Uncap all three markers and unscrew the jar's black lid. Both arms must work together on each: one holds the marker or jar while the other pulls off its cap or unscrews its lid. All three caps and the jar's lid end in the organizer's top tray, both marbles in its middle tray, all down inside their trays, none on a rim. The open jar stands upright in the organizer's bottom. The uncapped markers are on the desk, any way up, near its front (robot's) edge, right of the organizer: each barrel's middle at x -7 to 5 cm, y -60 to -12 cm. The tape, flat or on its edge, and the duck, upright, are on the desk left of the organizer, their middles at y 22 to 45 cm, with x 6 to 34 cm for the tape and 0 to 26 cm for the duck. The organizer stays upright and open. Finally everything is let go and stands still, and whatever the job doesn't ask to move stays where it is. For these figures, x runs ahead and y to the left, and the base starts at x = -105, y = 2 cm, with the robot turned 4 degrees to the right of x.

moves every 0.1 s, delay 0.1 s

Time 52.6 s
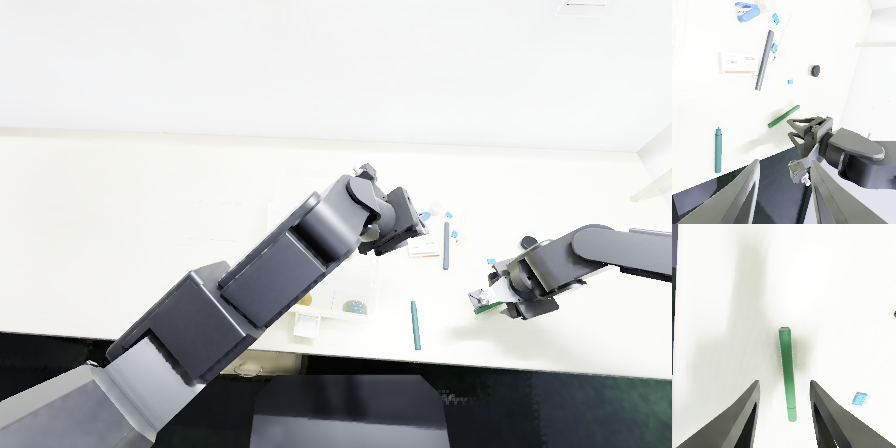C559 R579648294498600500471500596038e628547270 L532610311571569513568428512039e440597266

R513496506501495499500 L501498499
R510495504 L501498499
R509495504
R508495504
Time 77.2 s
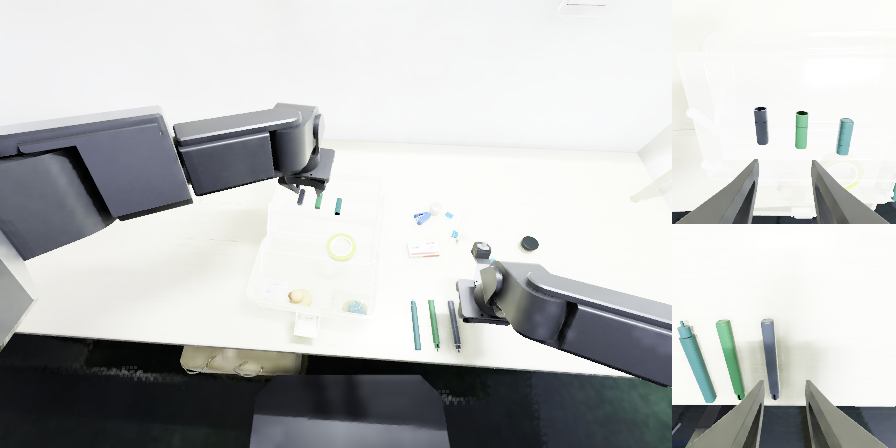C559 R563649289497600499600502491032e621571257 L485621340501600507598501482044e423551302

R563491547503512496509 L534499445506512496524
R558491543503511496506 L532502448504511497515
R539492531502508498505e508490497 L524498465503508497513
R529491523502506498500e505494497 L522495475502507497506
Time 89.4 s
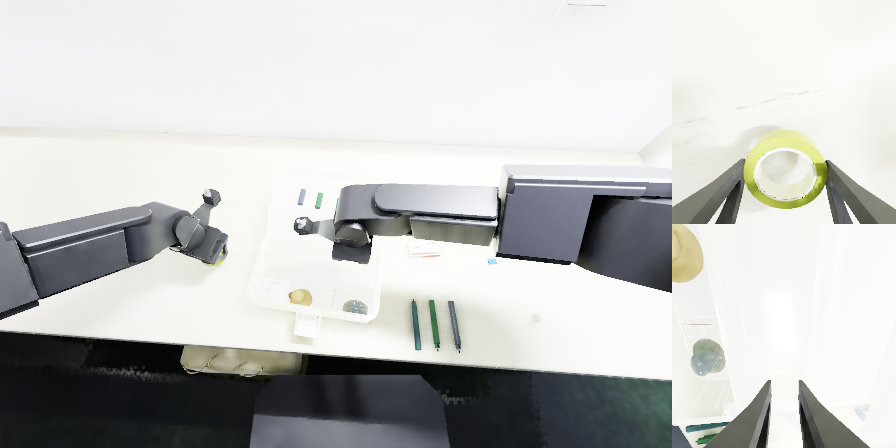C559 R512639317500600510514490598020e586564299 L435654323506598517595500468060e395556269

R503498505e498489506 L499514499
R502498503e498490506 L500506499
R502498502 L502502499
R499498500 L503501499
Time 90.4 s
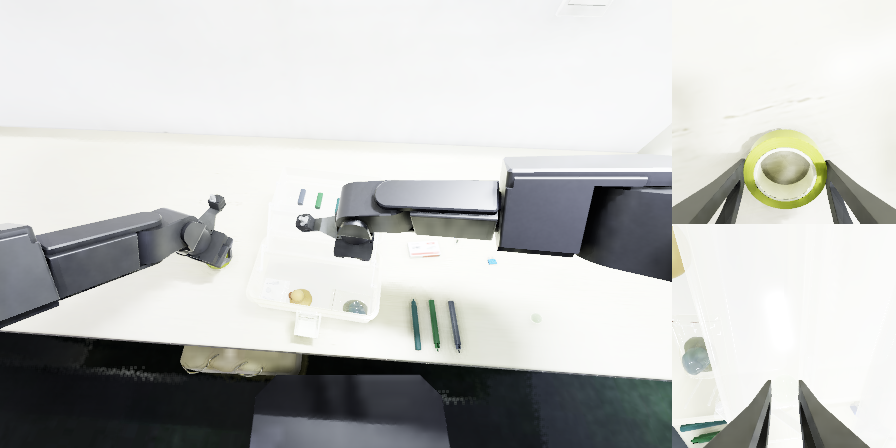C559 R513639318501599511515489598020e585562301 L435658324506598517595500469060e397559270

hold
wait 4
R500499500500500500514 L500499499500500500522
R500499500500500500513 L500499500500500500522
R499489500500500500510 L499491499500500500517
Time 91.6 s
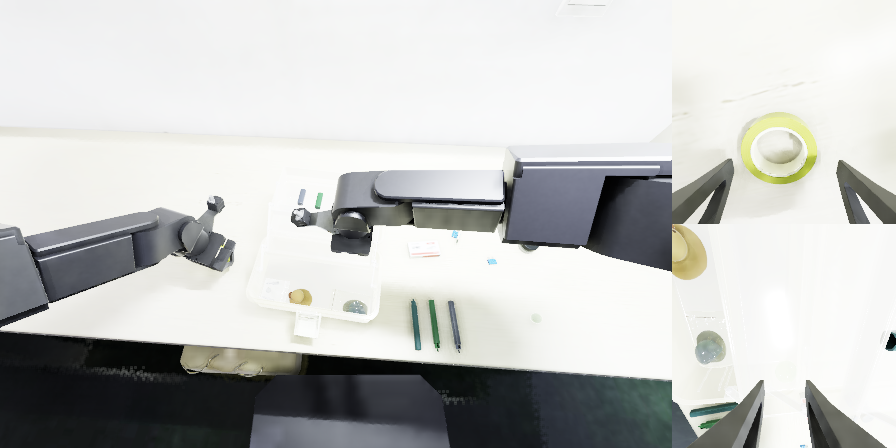C559 R512632317501600510514490598031e587558302 L435654321504599514595500469080e395557269

R537490493501487499500 L515458490502500498500
R561509482499484497500 L535471472499499498500
R572517477498481497500 L545478462498498498500
R576517475497480498506 L561485458496499497493e511522500
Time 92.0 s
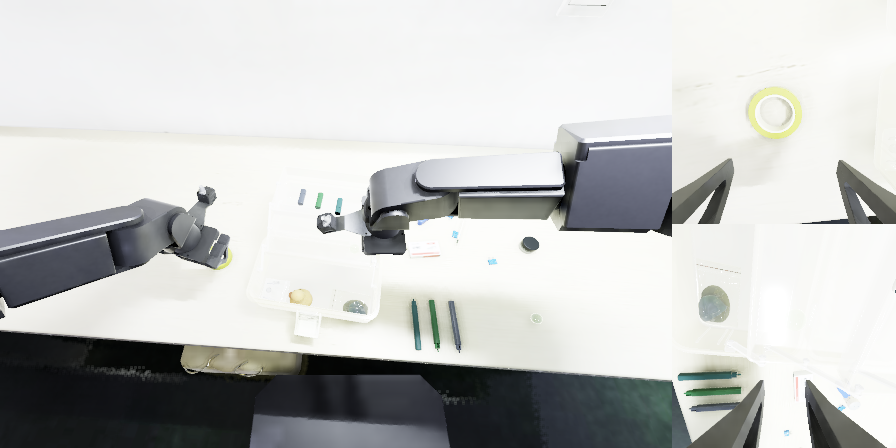C559 R527629313499600509494491599031e599549302 L438642315501599514597503474080e392553266

R575514479499480498506 L568490460494498498493e522532507
R573514478498480497506 L583492470494498495484
R572515475497480497500 L585489481496499495488
R573515477498480498500e541487468 L571492487496499497485
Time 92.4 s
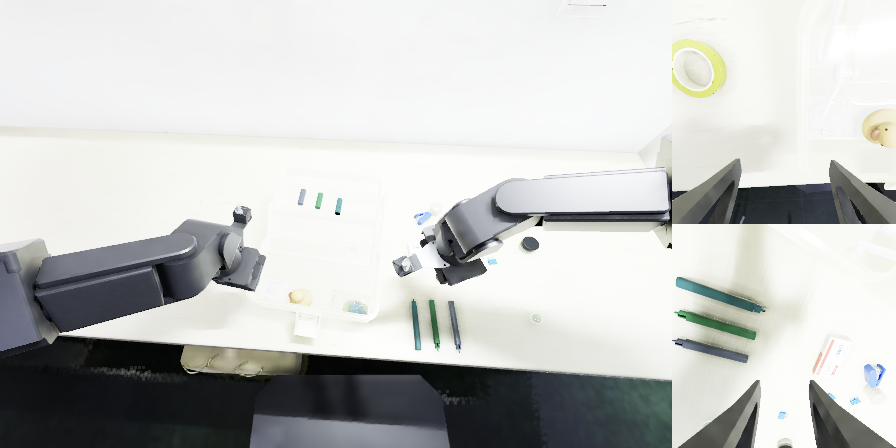C559 R555636305498600506463493593037e618542293 L461641301498600505598503482064e400564270

R574514476498480498500e540488465 L561493491496499498491
R574516474497482498500 L540492499499499499492
R571519467495481497500 L527493501500500499500
R567518467495482497506 L508496503
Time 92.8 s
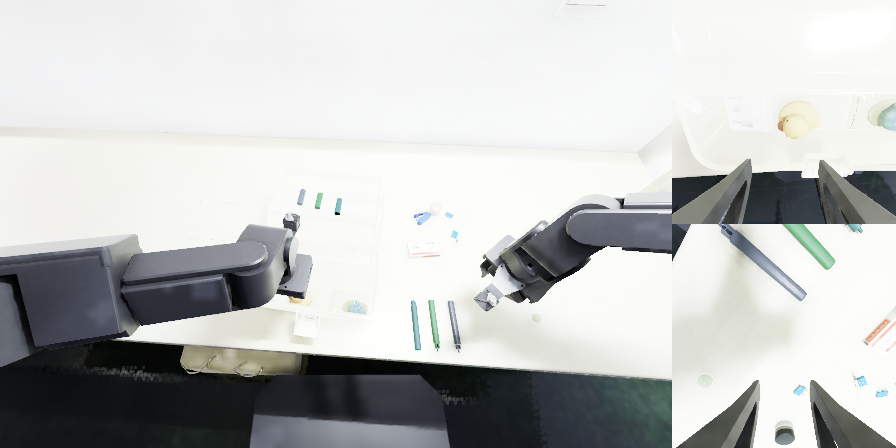C559 R576640298497600506436494577038e624535280 L475639297500600500599499483050e408572280

R563515472496484497506 L502496505
R547510481498490498500e517498475 L500496506
R534506491499495497500e513501479 L500496506
R516505496 L500496506
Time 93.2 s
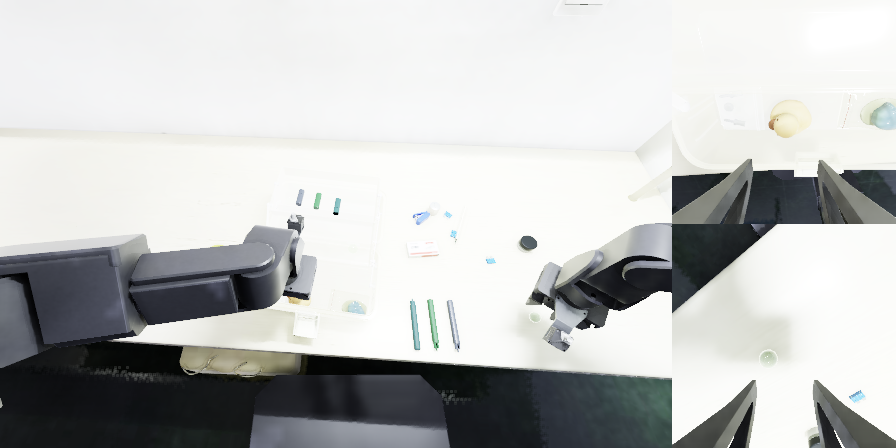C559 R596645290499600501420498561043e631532272 L476639297500600499599500483050e410572281

R508505493 L500496506
R505502497 L500496504
R505502497 L500498502
R505502497
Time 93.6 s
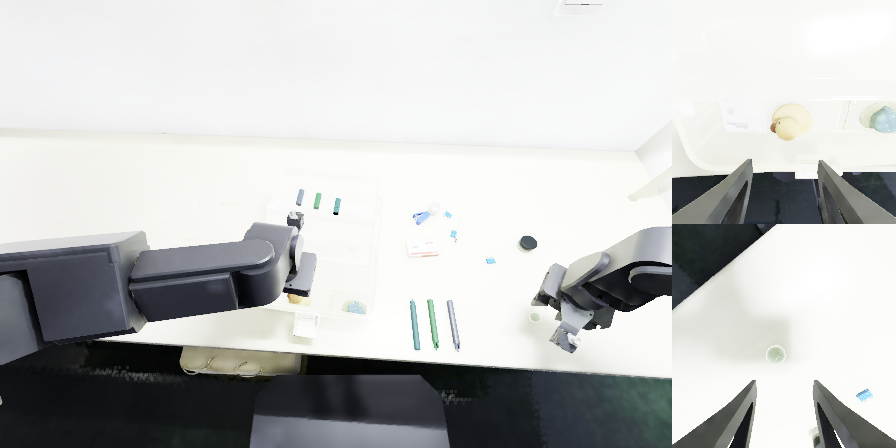C559 R598646289499600501420499560043e632533270 L476638298500600500599500484050e410572281

R505502497
R505502497
R505502498
R503500499
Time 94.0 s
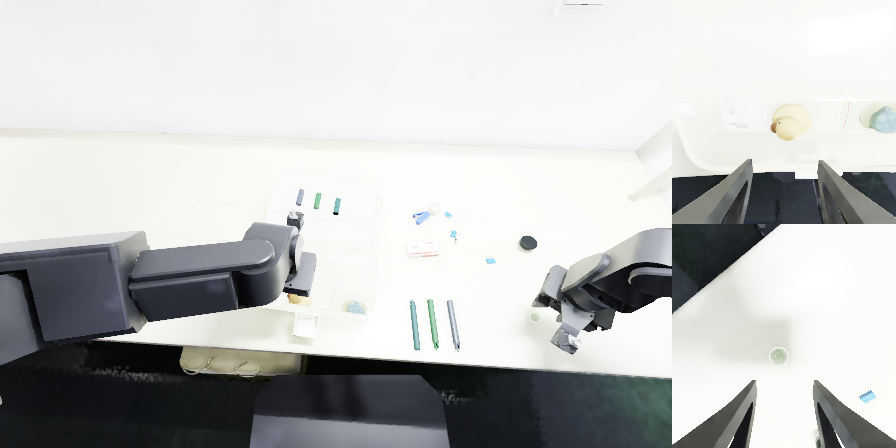C559 R598646288499600500420499560043e632533270 L476638298500600500599500484050e410572281

hold
hold
hold
hold
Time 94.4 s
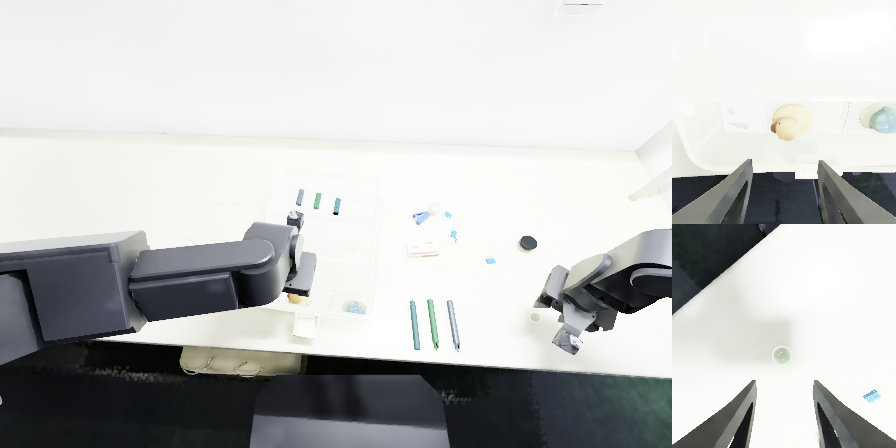C559 R599646288500600500420500561043e632533269 L476638298500600500599500484050e410572281

R500507498 L499505499
R501515497 L499511497
R503523497 L498520495
R501527501 L499526492
R497525504e491521505 L499528493
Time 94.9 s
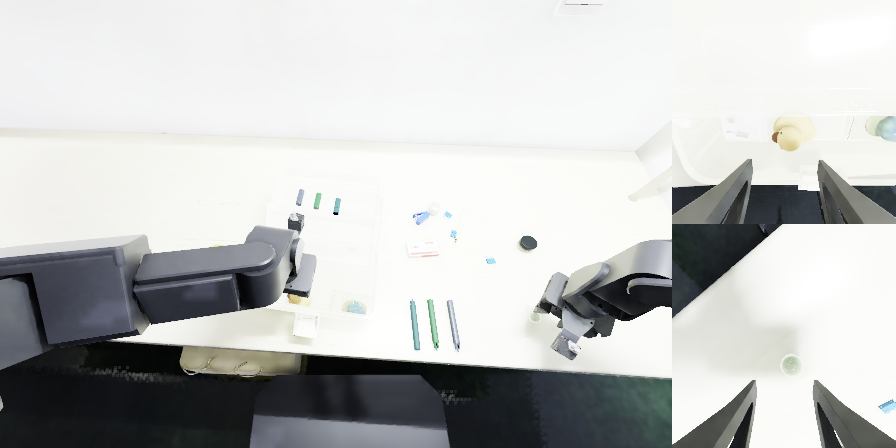C559 R601652287500600501421499561043e632536269 L475642299500600502598501482050e410573280

R498521504e492519503 L500526496
R498512504 L500522498
R498504506 L501518498
R495500506 L501511498
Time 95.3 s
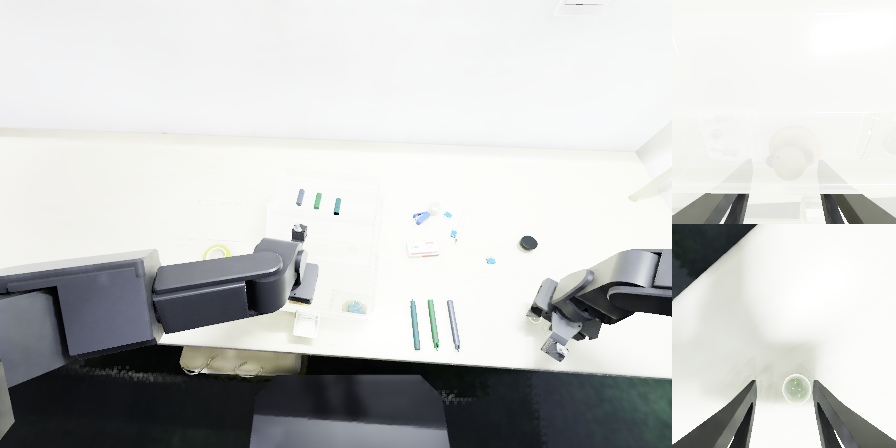C559 R602659287501600500421501561043e630542270 L476651299500600502598501482050e412577277

R494500504 L500505496
R494500504 L500503494
R494500504 L500502494
R495500504 L500502494
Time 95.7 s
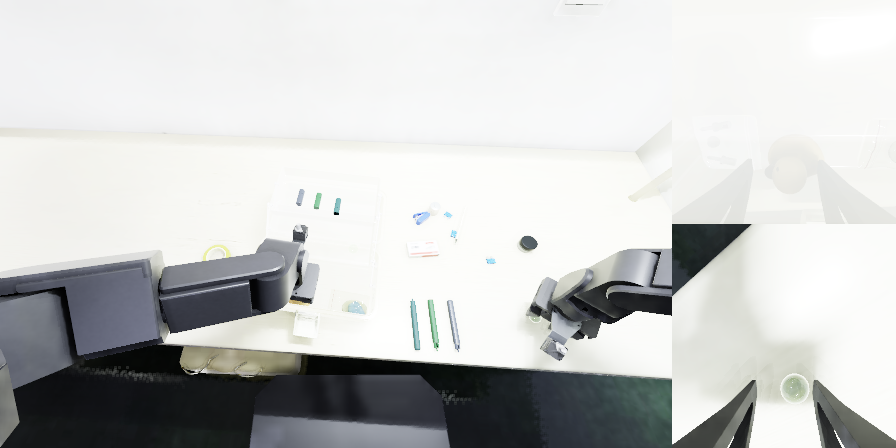C559 R601659288501600500421501561043e630542270 L476652300499600502599501483050e413578277

R498499503 L500502494
R500499502 L500502495
R500499502 L500500498
hold
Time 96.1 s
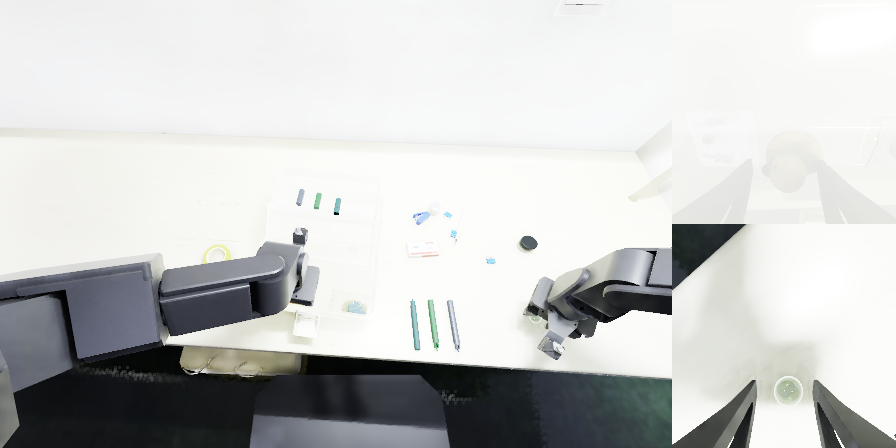C559 R600659288500600500420500561043e629543271 L476653299499600500599501483050e413579277

hold
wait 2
R499499500500500501466 L500499500500500500462
R500499500500500501466 L500499500500500500462
R501499500500500500479 L500499500500500500476
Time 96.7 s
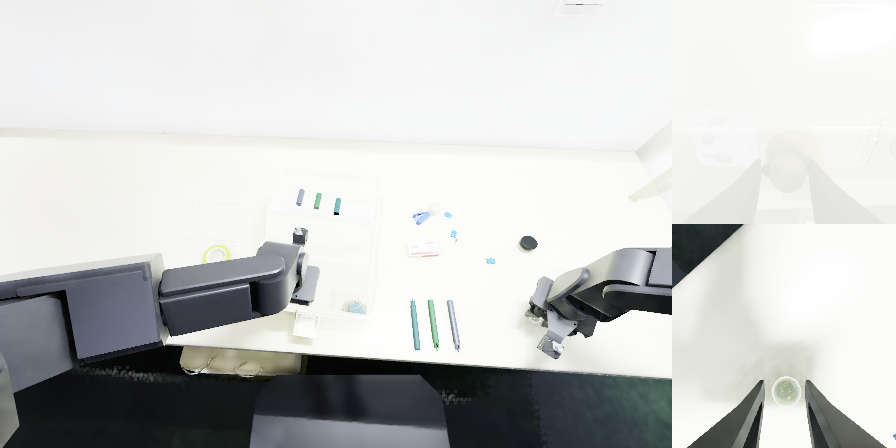C559 R600659288499600500420500561025e629543271 L476653299500600500599501483027e413579277

R502500499500500499490
R502490501500500500490 L500499500500500500495
R502480503500500500490 L500499500500500500495
R498467508 L501493503500500500505
